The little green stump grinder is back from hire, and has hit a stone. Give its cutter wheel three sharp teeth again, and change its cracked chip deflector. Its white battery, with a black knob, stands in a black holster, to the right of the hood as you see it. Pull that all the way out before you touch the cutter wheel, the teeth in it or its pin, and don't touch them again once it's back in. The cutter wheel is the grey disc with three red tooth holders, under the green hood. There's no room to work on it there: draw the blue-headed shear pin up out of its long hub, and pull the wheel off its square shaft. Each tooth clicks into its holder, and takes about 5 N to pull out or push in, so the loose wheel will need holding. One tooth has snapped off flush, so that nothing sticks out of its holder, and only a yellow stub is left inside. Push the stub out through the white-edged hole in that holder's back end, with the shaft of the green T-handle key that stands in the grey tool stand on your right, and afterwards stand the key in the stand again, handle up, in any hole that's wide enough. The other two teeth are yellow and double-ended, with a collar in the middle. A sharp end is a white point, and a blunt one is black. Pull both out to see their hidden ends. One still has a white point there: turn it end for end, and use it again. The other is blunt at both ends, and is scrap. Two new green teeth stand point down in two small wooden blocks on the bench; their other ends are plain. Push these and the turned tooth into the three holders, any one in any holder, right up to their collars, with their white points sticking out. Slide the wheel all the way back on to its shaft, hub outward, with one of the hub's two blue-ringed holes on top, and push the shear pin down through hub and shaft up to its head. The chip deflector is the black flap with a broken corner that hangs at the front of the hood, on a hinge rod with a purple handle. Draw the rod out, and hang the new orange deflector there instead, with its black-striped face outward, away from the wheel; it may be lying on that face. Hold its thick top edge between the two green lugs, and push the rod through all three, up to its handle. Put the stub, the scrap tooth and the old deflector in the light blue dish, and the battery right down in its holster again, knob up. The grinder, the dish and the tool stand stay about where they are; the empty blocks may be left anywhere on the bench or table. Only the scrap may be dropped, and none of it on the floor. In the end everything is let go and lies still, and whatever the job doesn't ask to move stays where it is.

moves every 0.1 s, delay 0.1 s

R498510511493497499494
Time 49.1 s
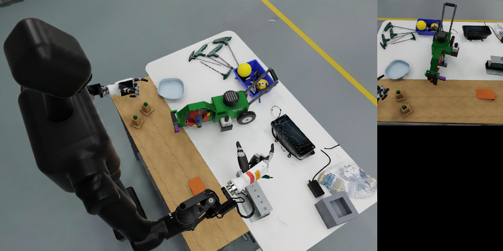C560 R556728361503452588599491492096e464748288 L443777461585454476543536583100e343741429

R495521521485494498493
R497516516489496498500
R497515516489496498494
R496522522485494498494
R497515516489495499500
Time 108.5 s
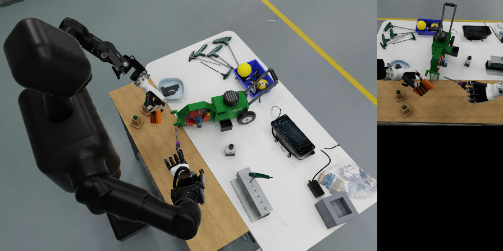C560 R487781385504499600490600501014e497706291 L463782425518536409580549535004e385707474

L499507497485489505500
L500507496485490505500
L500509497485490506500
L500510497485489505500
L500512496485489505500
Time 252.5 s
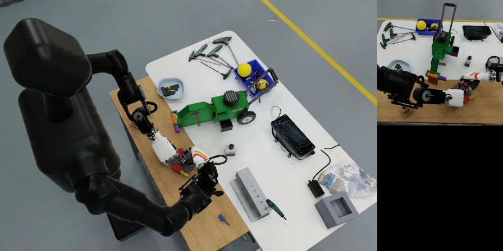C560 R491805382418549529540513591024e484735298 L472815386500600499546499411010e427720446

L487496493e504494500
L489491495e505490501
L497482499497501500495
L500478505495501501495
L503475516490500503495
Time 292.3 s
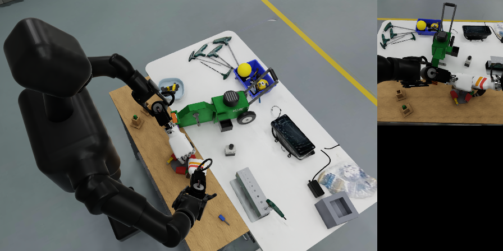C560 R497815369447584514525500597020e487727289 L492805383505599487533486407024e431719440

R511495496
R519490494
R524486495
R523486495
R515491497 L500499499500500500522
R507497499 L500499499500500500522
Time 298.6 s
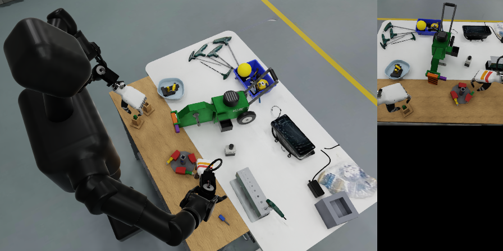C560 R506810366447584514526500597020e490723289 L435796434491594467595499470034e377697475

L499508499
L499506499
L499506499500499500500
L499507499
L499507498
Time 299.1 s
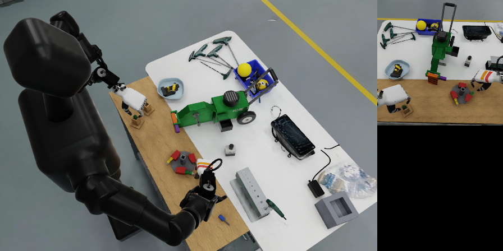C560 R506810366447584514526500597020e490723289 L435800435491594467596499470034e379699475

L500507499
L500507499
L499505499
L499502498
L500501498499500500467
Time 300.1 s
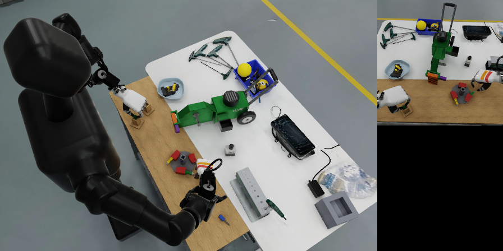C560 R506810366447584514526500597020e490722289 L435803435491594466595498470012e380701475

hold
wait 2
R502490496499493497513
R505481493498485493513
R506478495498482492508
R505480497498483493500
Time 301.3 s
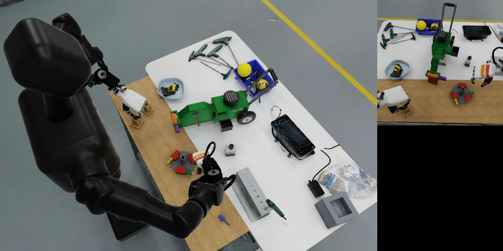C560 R507799368465593488482505598034e496713294 L435803434491594466595498470012e380701475

R486503527499485494500e507494532
R488503522499489496500e506493529
R493502517499492496500
R493503515499493497500
R493503513499494498500
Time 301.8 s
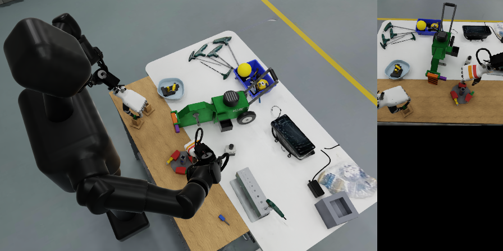C560 R501801378476595480463510592034e498712306 L435803434491594466595498470012e380701475

R494502511499495498500
R495502508499496499500e501494515
R496502507499497499500e501493514
R498502507500497498500
R496501507500497499500
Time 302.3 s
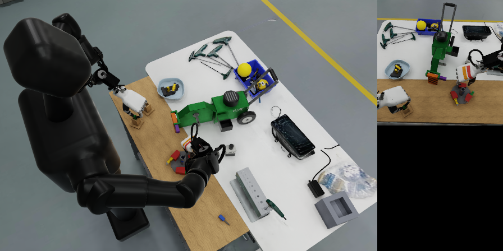C560 R499802383480595478456512589034e498711313 L435803434491594466595498470012e380701475

R496502506499497499500
R498501504
R499501501e501495507
Re501494505
hold
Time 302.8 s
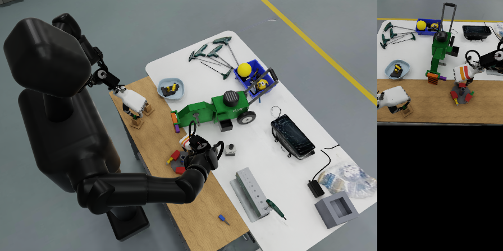C560 R498802385481595477454513588034e498710316 L435803434491594466595498470011e380701475

hold
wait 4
R495503497
R491505495
R490505493
R494503495
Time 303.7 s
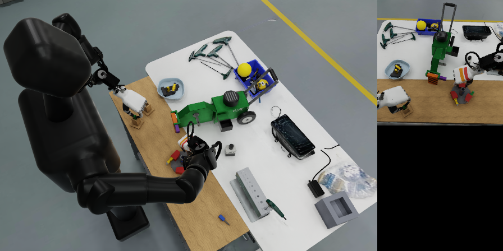C560 R496803384482596477454513588034e498710316 L434803435491594466595498470011e380701475

R496503496
R495504496
R493504495e501495501
R493504495e501494501
R495502496
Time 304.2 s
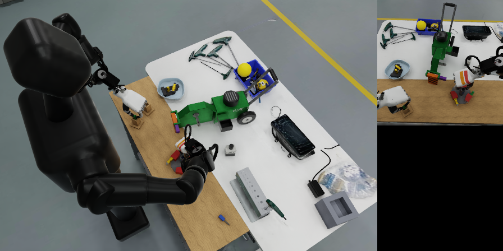C560 R494805382482595476454513588034e498709315 L434803435491594466595498470011e380701475

R496501498
R498500499
R499500499500499500463
R500500499500499500463
R500500499500500500483
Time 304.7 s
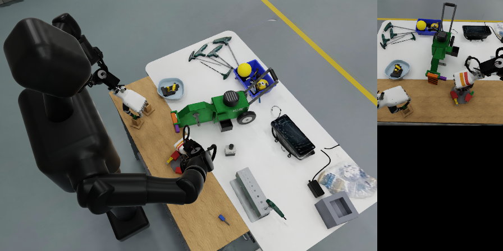C560 R492805381482595476454513588024e499709315 L434803435491594466595498470011e380701475

R500500500500500499482
R500500500500500500482
hold
hold
hold
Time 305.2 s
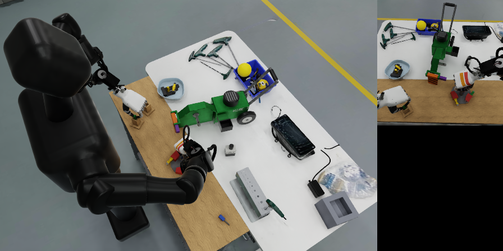C560 R492805381482595476454513588024e499709315 L434803435491594466595498470011e380701475

hold
R500499501501508500490
R500498501501516500490
R498498500500519501490
R498498501500518501490
R498498500500518501490
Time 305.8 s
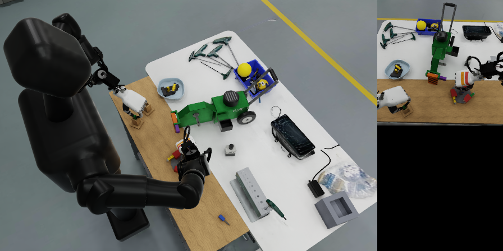C560 R493805382477596481474513596024e499709311 L434803435491594466595498470011e380701475

R499499500500519501490
R499499500500519501490
R498499500500518500490
R498499500500518500490
R498499500501518501490
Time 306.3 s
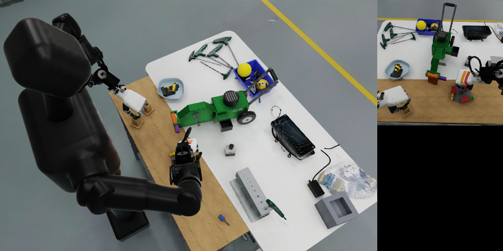C560 R493805382472596490508513599024e498711307 L434803435491594466595498470011e380701475

R498500501501519501490
R498500500500519501490
R496499501500518501490
R497499502500518500490e492519497
R497500502500518501490e491522498
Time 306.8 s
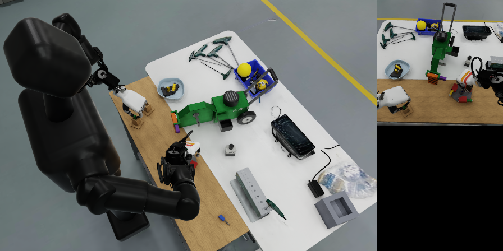C560 R494805382471596501545513588024e494721305 L434803435491594466595498470011e380701475

R496502501501518502490
R496502501501518501490
R496503501500519501490e405600482
R497507493499518503490e421574489
R497511485498514505490e451538494
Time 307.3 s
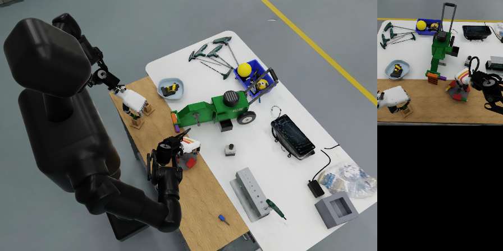C560 R494804384474596510566510575024e479741302 L434803435491594466595498470011e380701475

R494508492500505504522
R498501500501500501522
R498501501500500501517
R499500500500500500505
hold
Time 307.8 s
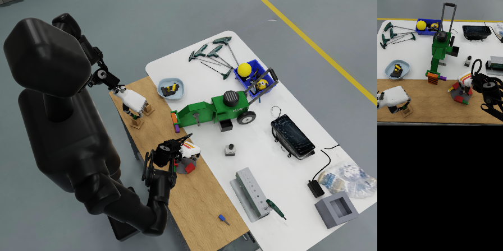C560 R492806382472595511569513571034e470748300 L434803435491594466595498470011e380701475

hold
hold
R503490499 L501489500
R506481498 L500477500
R509476498 L502469501
R509475498e495503502 L503468503
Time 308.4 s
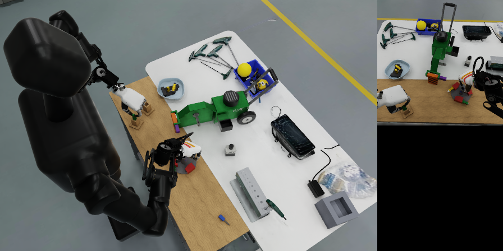C560 R493801382471595510569513571034e471747299 L434797434490593466595499470011e377698475

R518480498504498503500e506495493 L505469502
R527486497508495507500 L506469501
R535489493507497506500 L517474493499499495494
R532490493505498504500 L527480487498499491494
R526491495505497504500 L529484481497500491494
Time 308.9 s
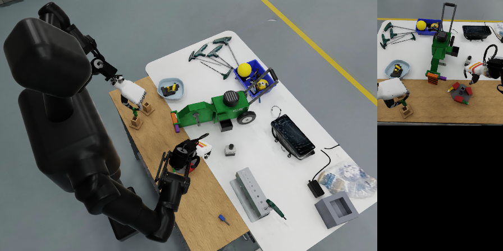C560 R503793380462591517563512577034e476743295 L438784433494594465596495471011e373690475

R517494496503499502500 L529485478497500492494
R509497498 L529486478497500492494
L529487477497500492494e513516500
Re505494499 L518492485498501495494e507512500
Re506494498 L513496484497501496494
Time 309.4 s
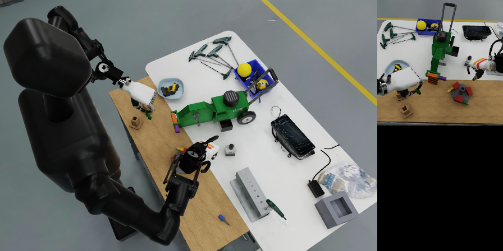C560 R508791379459589520561511578034e479739292 L452777424508592462594480472011e379695475

R502500499 L523491482497500494494
L530487477497500492494
L518492485498500495494
L518491485498501494494
L525488483497500493494
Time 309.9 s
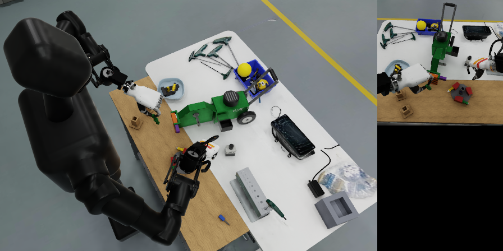C560 R509791379460589520562511578034e480738292 L462773417517590459592471474011e386700475

L529487477496500492494
L518492485498500495494e508517496
Re504495498 L517492484498501495494e506519495
Re504495498 L520494482497500494494
L527489478497500492494
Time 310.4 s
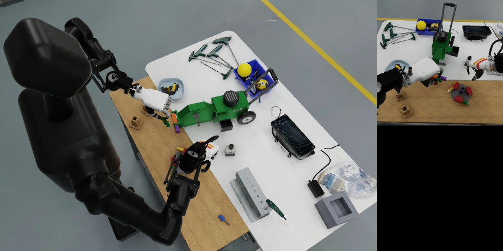C560 R508791379459589520562511578034e481737292 L473768409527585456588459476011e392707473

L518492484498500495494
L518491484497500495494
L525488482497500493494e510522489
L527487479497500492494e511526486
L513498484497500497494
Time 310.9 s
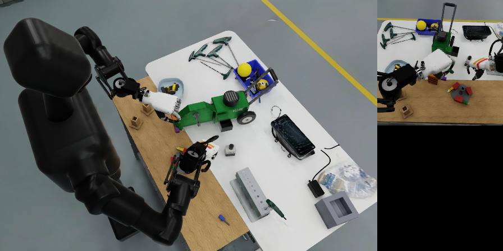C560 R509791379460589520562511578034e481736292 L487762401539579453582447479011e399716468

L512496487498500497494
L515492489499500496494
L515491488498500496494e504517490
L513492490498500496494e500518490
L506501491
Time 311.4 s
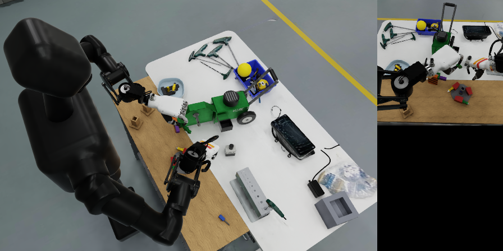C560 R509791379460589520562511578034e481736292 L493759396543576451579442480011e402722464

L506499493499500498494
L506496494
L505497495499500498494
L505497496e498511494
Re503496499 L506496496e497512493
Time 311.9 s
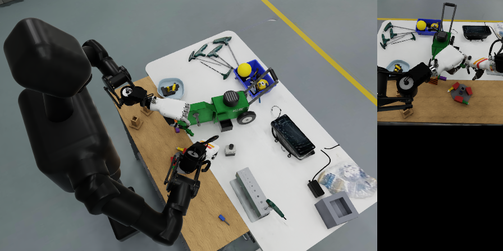C560 R509791379460589520562511578034e481736292 L496758394545574451577440481011e404725462

Re503496499 L503500495499500499494
L502499496
L501499498
hold
hold
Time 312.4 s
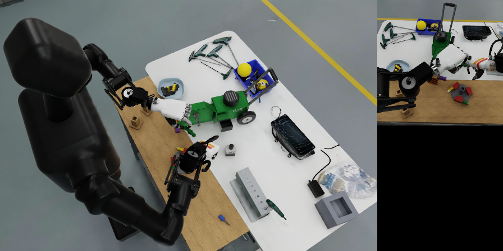C560 R509791379460589520562511578034e482735291 L497758393546573450577439481011e403728460

hold
hold
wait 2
R505490493505498506493
R510480486509497512493
R518476483510498513500
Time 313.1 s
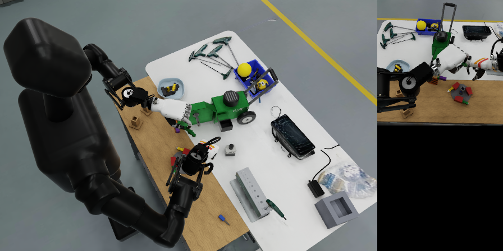C560 R508789378453585523559511580034e483733289 L497758393546573450577438481011e403728460

R515476486510498514500
R512476492511498514500
R508476497511498514500
R503476505510497515500
R500475511510497515500
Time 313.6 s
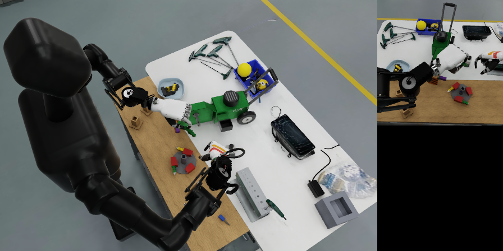C560 R513775375429561535551510586033e487726286 L497758393546573450576438481011e403728460

R495474520511497515500
R491476524511497515500
R488476529512497515500
R486476531512497515500
R491485520507498509500e505498515
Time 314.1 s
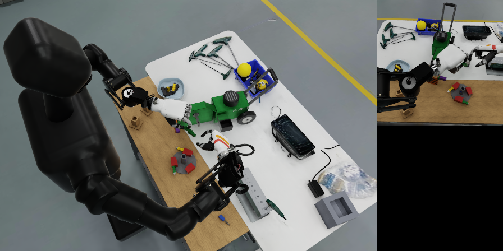C560 R509764385415535540545505589033e490726294 L497758393547573450576438481011e403728460

R497495507502499502500e504496505
hold
hold
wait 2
R496503502
R493506503
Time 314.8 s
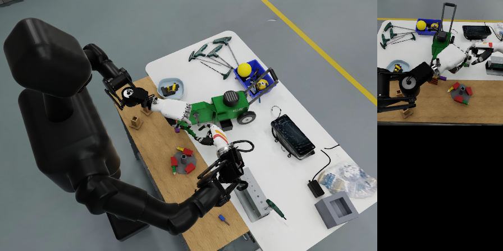C560 R507762389414530541544504590033e491726297 L497758393547573450576438481011e403728460

R491507503
R494504502
R495503502
R494504503
R493505503501500500500
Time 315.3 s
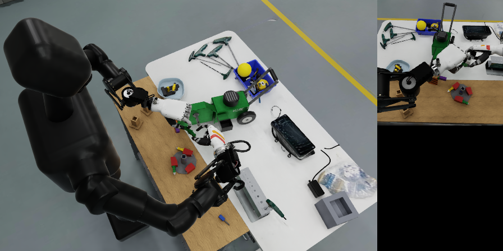C560 R505764390414530540543504590033e490728296 L497758393547573450576438481011e403728460

R493504503
R494505503
R496503502
R497501501e501498497
R498500500501500500470e501497497
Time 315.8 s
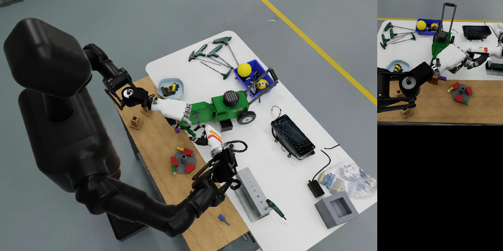C560 R502766391414529541544503590033e489729296 L497758393547573450576438481011e403728460

R500500499500500500470
hold
hold
hold
hold
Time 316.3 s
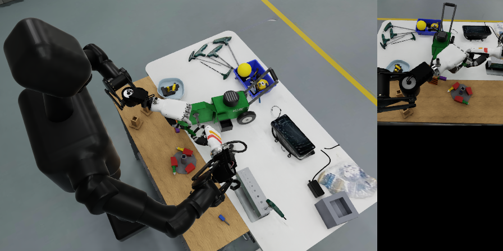C560 R502766391414529541544503590010e489728296 L497758393547573450576438481011e403728460

hold
hold
hold
L500500500500500501523
L500500500500500500523
L500500500500500500514
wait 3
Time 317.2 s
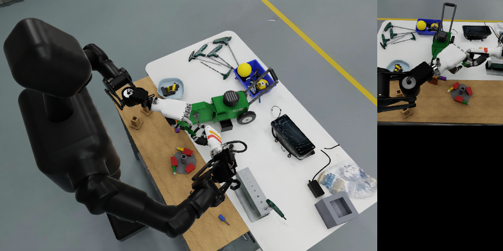C560 R502766391414529541544503590010e489728296 L497758393546573450577438481023e403728460

hold
L494491506
L489481512
L487476517
L486477518
R504494499501502502496 L492486512e484497507
R508488497502504505496 L498495506e490505500
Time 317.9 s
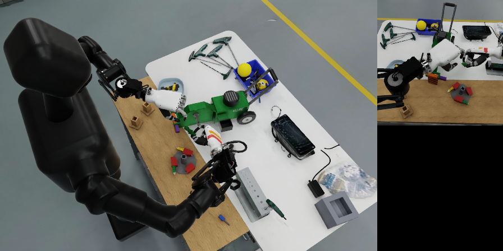C560 R502766391414528541544503590010e489728296 L492749398546573450576438481023e398723465

R507491497501503504496 L493518502505502502508
R503498498 L490529503509504503508
L489535506510504505506
L491534505511504505500
L492535502513504504500
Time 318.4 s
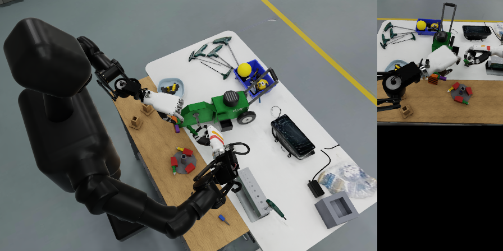C560 R504763390414525544546504589010e489728295 L487759400540581457578445470028e395724465

L495529499511504503500
L497527494511504503507
L498530491513505503507
L499524490510505502505
L502523487510505501505e525498491
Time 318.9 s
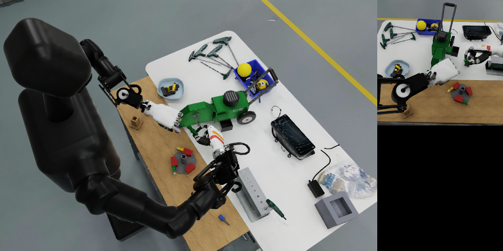C560 R504763390414525544547504588010e489728295 L484776398532591474578459453032e399726463

L503527484513505502505e532498486
L507515486510504500500
L508515481510505499500
Re503495499 L508520481512505500500
Re503495498 L508518478510505500500e530499478
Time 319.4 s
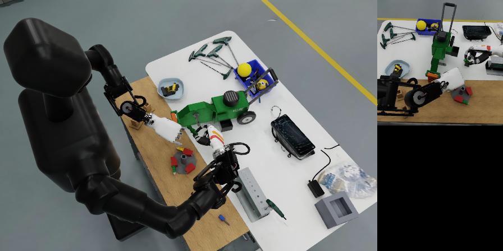C560 R504763390414524545547504588010e489728295 L486789393527596491575473440034e410727457

L505507486505503499500e523493487
L509501488504503498500
L507506489505502499500
L505508488505502500500
L504506489504502500500e514497487
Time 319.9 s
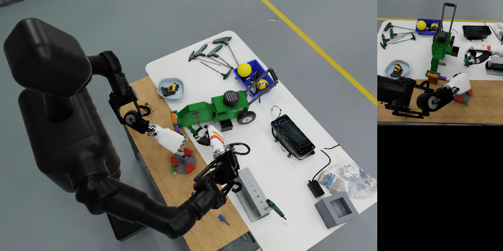C560 R504763390414525544547504588010e490727295 L488794387527596501572480434034e419727449

L504504491503502500500e513495489
L506500492503502498500
L504502494502502499500
L502504495502501500500
L503503495503501500500
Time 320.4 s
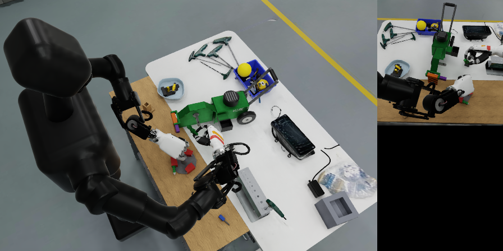C560 R504763390414524544547504588009e490727295 L490797383527596506571484431034e424726444

L502503494
L501501496
L500500498
Le504497498
hold
